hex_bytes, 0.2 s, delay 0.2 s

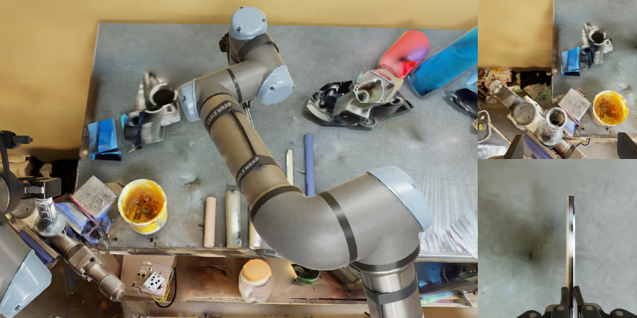R 17 1263 748, 0 100 0, 97 0 24, 8. L -363 927 392, -1 88 48, 100 1 0, 88. Camera 1349, 0 90 43, 100 0 0

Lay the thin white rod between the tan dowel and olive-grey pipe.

7EE7FD7FE800800800FFE800800800800800800000
